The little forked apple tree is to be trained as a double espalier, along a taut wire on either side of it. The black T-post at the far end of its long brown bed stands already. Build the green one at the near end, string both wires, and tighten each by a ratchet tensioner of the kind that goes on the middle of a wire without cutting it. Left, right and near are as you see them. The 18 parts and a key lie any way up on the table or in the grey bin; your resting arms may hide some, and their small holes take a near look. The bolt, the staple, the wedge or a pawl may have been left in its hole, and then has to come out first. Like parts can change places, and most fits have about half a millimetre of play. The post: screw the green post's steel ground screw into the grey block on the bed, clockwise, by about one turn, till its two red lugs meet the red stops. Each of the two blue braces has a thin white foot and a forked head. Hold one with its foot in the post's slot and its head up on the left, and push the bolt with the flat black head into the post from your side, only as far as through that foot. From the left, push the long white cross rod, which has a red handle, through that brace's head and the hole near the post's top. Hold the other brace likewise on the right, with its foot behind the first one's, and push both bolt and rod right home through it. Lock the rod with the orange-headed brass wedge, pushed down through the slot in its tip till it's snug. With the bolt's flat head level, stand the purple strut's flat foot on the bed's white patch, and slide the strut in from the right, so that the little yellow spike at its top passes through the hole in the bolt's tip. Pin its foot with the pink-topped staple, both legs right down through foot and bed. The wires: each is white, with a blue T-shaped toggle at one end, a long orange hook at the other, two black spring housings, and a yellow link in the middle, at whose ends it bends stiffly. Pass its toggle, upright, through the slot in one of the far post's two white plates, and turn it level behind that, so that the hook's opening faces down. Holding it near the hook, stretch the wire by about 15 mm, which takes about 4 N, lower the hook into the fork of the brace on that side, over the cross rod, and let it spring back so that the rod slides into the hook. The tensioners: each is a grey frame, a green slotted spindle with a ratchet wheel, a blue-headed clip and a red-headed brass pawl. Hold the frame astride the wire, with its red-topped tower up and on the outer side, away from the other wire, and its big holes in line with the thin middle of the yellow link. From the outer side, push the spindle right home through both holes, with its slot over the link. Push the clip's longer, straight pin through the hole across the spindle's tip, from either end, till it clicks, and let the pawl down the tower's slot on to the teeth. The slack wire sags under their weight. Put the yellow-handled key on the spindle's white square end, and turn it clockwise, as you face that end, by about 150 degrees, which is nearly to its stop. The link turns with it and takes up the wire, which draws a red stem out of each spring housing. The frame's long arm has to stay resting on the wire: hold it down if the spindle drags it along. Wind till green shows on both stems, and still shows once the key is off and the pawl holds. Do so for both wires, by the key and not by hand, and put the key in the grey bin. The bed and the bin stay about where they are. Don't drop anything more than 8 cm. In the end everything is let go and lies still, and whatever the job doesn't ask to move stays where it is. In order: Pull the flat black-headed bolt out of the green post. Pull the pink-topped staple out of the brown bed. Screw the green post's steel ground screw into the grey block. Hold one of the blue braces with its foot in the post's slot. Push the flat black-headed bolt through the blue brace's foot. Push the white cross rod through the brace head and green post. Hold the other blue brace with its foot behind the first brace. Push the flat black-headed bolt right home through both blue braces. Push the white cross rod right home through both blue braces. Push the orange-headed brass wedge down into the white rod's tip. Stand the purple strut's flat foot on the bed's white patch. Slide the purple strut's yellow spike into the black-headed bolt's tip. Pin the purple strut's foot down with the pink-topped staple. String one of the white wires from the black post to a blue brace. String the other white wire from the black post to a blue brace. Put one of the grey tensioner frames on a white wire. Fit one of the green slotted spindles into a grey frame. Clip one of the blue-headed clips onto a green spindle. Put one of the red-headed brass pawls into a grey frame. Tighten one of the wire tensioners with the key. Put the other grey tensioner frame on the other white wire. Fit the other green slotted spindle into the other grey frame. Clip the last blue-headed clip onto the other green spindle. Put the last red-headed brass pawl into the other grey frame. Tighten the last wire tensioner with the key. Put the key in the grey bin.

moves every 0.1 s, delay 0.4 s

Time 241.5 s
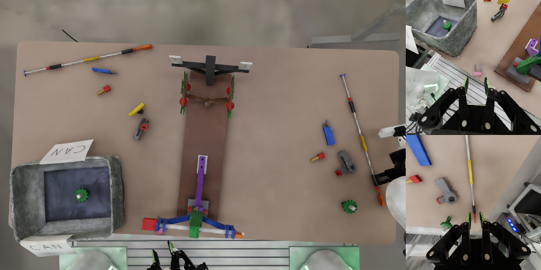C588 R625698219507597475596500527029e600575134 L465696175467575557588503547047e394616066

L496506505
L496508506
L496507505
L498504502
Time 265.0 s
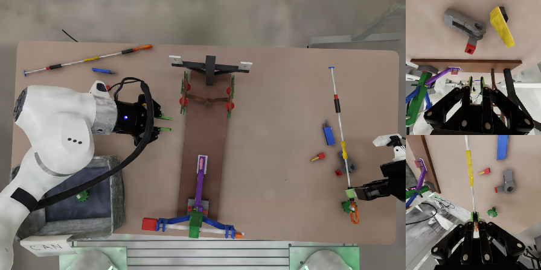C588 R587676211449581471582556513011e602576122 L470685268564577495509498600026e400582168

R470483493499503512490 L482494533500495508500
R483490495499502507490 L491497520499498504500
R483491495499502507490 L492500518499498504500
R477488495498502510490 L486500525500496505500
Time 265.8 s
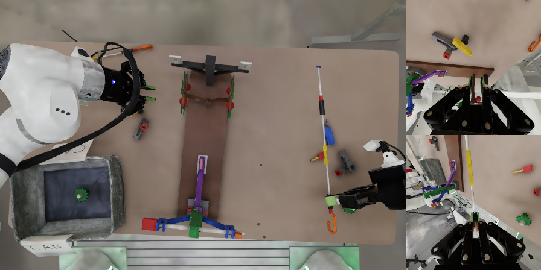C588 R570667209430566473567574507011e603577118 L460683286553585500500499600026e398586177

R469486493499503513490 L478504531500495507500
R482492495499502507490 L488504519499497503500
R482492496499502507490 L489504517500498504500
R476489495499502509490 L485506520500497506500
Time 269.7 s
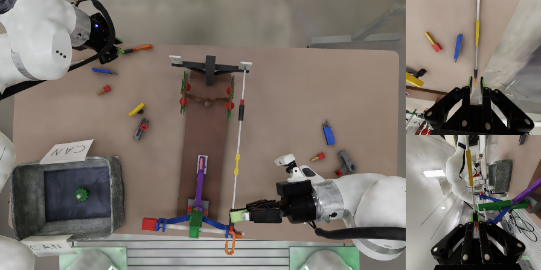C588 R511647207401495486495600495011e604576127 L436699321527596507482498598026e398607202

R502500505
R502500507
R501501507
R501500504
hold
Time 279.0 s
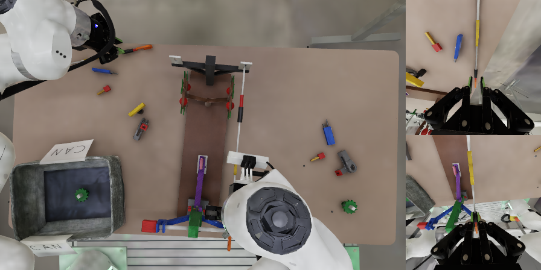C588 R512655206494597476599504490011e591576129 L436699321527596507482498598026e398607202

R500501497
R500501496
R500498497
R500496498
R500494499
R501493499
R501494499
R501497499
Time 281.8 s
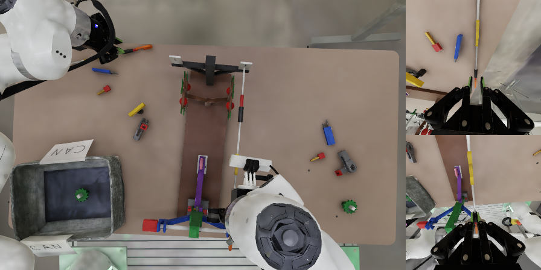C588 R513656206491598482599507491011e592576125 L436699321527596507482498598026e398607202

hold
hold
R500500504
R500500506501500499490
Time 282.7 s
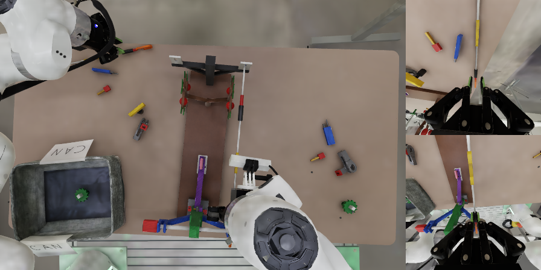C588 R513658208492598484599506491011e592576125 L436699321527596507482498598026e398607202

R501499509
R501499507
R501499504
R501499504
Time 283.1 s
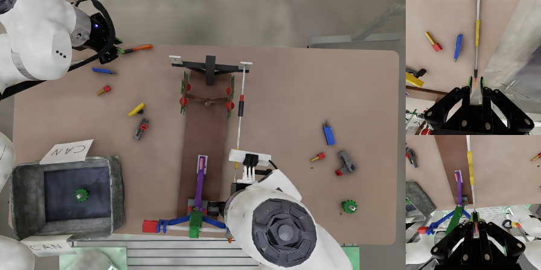C588 R513657210493598483599505490011e592576127 L436699321527596507482498598026e398607202

R501499504
R501499504
R501499504
R501500503
R501500502
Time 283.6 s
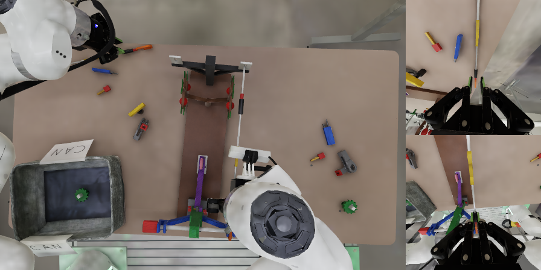C588 R513657211493598483599505490011e591576128 L436699321527596507482498598026e398607202

hold
hold
hold
hold
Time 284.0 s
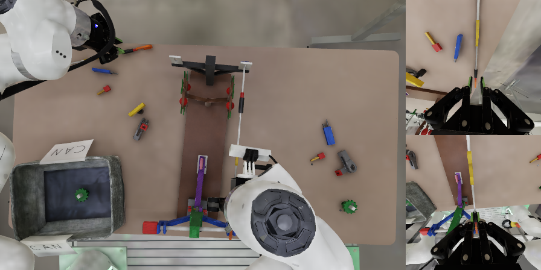C588 R514657212493598483599505490011e591576129 L436699321527596507482498598026e398607202

hold
R500500500500500500514
R500500500500500500513
R500500500500500500513
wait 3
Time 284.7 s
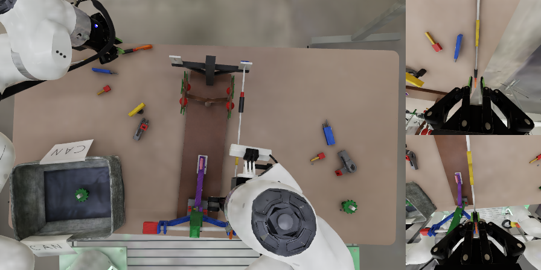C588 R514657212493598484599505491019e591576129 L436699321527596507482498598026e398607202

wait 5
R500492501
R501485502
R502476503
R504475504
R504481503500500499507
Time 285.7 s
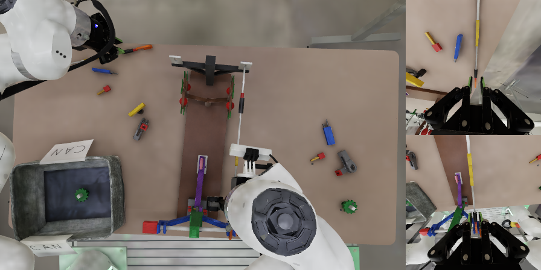C588 R514657212493598483599505490024e591576129 L436699321527596507482498598026e398607202

R505488502500500499507
R514501503502504498505
R524508505504508497500
R532515505506510496500
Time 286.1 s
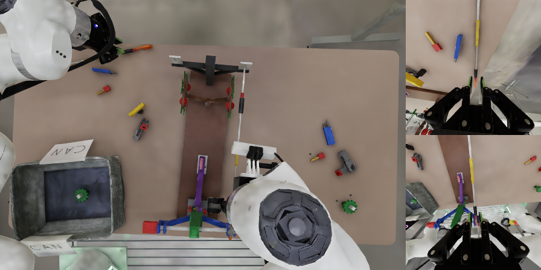C588 R515647213493598483599505490028e592576128 L436699321527596507482498598026e398607202

R531517503506511495500
R526516503505509496500
R526516504505509496500
R528518505505511495500
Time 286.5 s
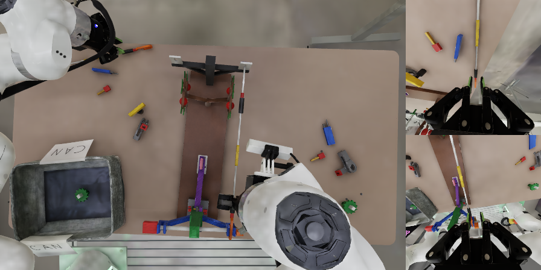C588 R523650214496599488598502481031e593576124 L436699321527596507482498598026e398607202

R528517504505510495500
R526517504505509496500
R529517504506510496500
R528517504505509495500
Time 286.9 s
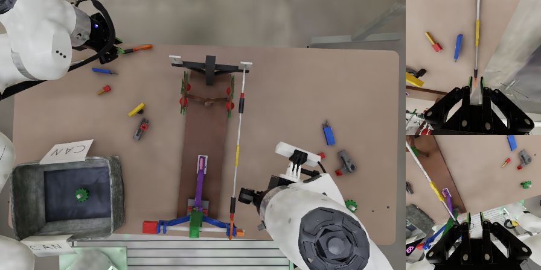C588 R535657215502600494594496465031e594577116 L436699321527596507482498598026e398607202

R527518503505510495500
R528517504505511495500
R528517504506509496500
R528517504506509495500
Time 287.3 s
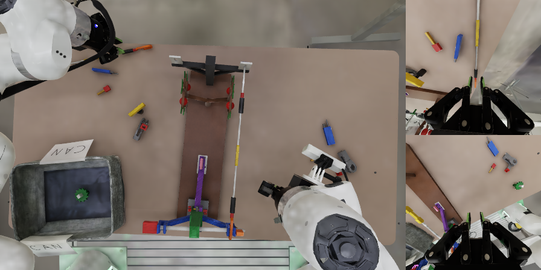C588 R546664216508600500587493452031e594579110 L436699321527596507482498598026e398607202

R528517504506511495500
R527516505505510495500
R527516504505509496500
R529517504505510495500
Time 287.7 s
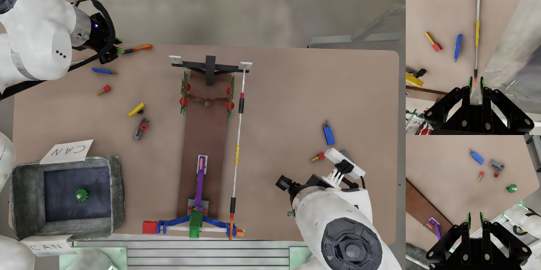C588 R557671217515599505578491439031e592580106 L436699321527596507482498598026e398607202

R528517504505509495500
R527517504505509495500
R528517504506511495500
R528516504506510495500
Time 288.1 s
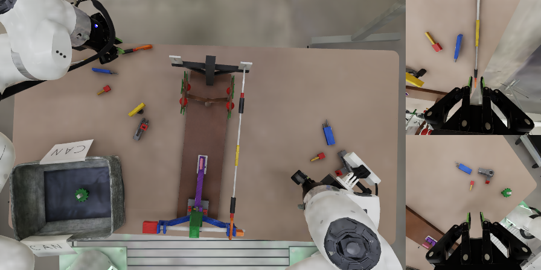C588 R569678218523597508567490427031e589582103 L436699321527596507482498598026e398607202

R527517504505509495500
R523515504504509495500
R521515504504507496500
R512510504503504498500
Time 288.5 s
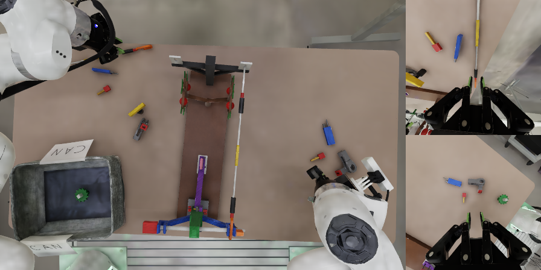C588 R581686219532594510554491417031e586582103 L436699321527596507482498598026e398607202

R510509503502503498500
R508508503502503498500
R509510503501503498500
R508508502
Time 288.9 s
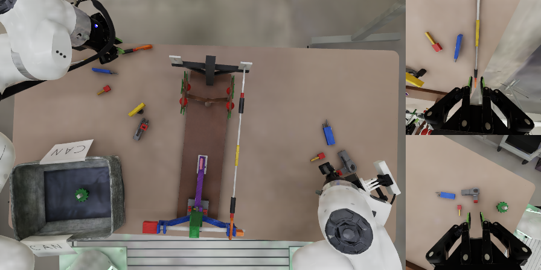C588 R589691220537592511545492411031e582582105 L436699321527596507482498598026e398607202

R506505503501501499500
R503503502
R502505501
R502506502
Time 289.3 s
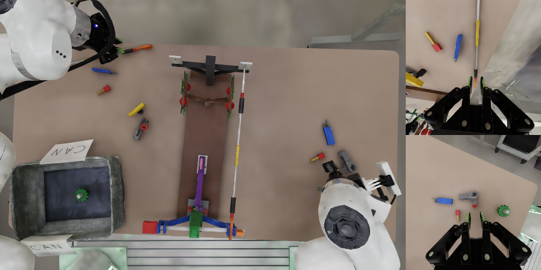C588 R593694220540591510541492409031e581582107 L436699321527596507482498598026e398607202

R503507503
R503506502
R502503501
hold
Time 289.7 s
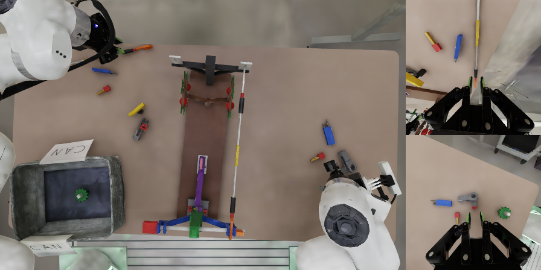C588 R594696221540591511541493409031e580581108 L436699321527596507482498598026e398607202

hold
hold
L502507499498501500500
L504515499497501499500
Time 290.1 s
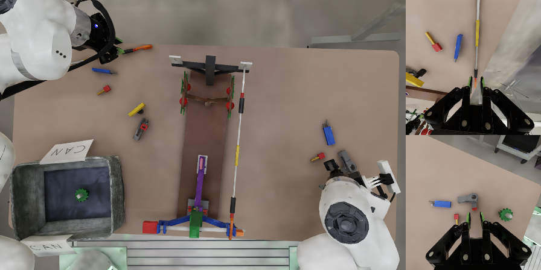C588 R594698221540591511541493409031e580581110 L436699321527596507482498598026e398608202

L506522502
L506523503498500499500
L505515502
L503508503
L501502502501500500474
L501501501500500500474
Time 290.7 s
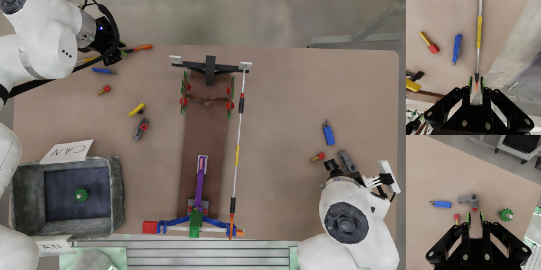C588 R594698221540591511541493409031e580581110 L438706320527596503483502598026e399611204

L501501501500500500476
L500501501500500500486
L500501501500499500490
L500501501500499500490
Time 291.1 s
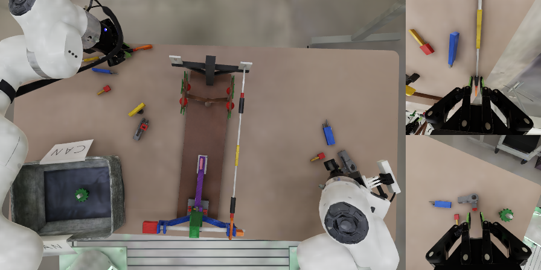C588 R594698221541591511541493409031e580581110 L438708321527596503483502598014e399613205

L500500501500500500490
hold
hold
hold
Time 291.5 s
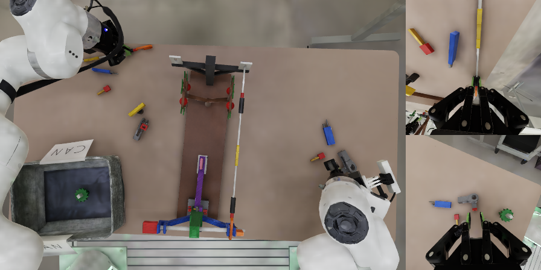C588 R594698221541591511541493409031e580581110 L439708321527596503482502598010e399613206

hold
L500495499
L500491500
L500484500
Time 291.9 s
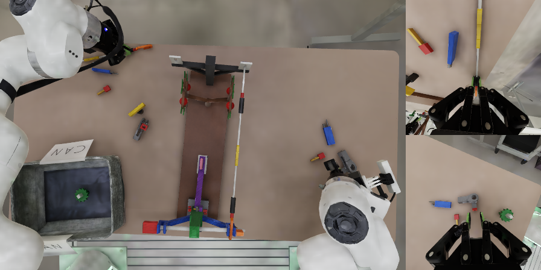C588 R594698221541591511541493409031e580581110 L439708321528596503482502598010e399613205

L499481499
L499480499
L499481499
L500489499
L500497499
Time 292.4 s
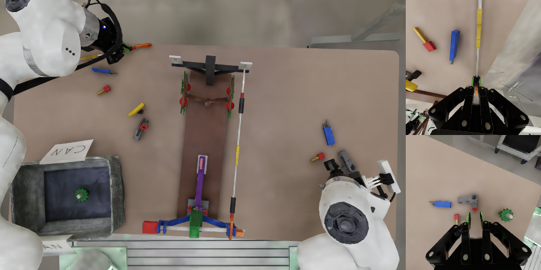C588 R594698221541591511541493409031e580581110 L439703321528596503483502598010e399612205

hold
hold
hold
hold
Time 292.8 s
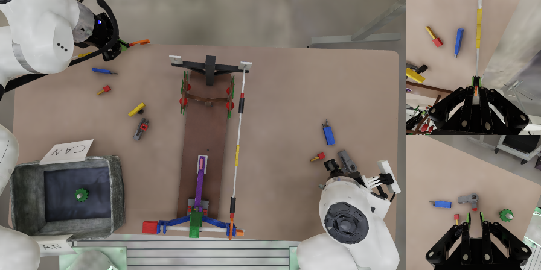C588 R594698221541591511541493409031e580581110 L439698321528596502483503598010e399610204

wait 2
L500488500503503498490
L500477500506506495490
L500465498508508491490
L499462498509510490490
L501460498510511489490
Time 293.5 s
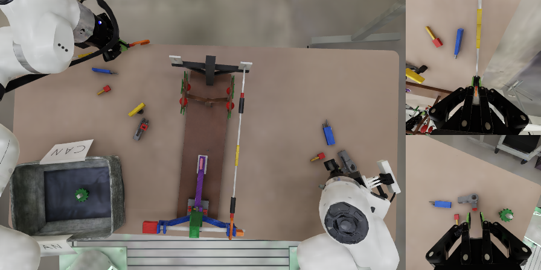C588 R594698221541591511541493409031e580581110 L439698322528596504484501599010e398609203

L503458496511511489490
L505460489511511489490
L506462483511511490490
L509469474511512490490
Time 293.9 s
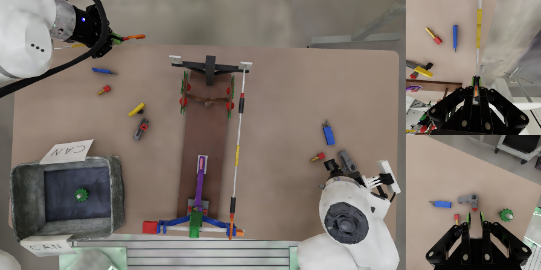C588 R594698221541591511541493409031e580581110 L439681322541590511498489599010e394602197

L510474468511512489490
L510484464510510489490
L510489466509509490490
L508494475507507493490
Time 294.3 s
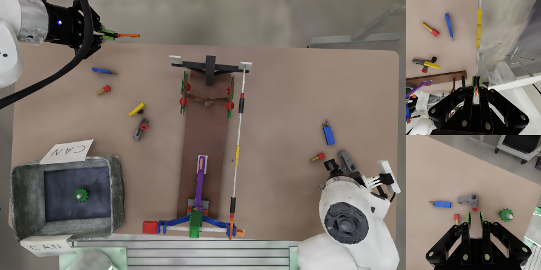C588 R594698221541591511541493409031e580581110 L442664314559579516514471595010e390592186

L508494475507507493490
L509493470508508492490
L508494472507507493490
L507495473507507493490
